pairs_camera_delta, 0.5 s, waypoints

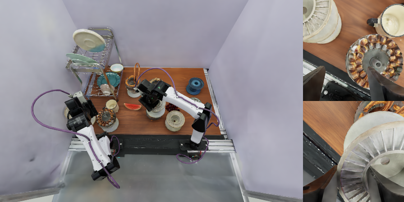R -8 44 825, -29 30 91, 64 -64 42, 37. L -384 74 771, -35 -18 92, 87 -42 25, 57. Camera 961, 1 -50 -86

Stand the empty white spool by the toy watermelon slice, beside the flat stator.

R: position x=-157 y=+77 z=+16 rotation rx=+3.1 ry=-2.4 rz=-2.5 grip=-37 | L: grip=+1
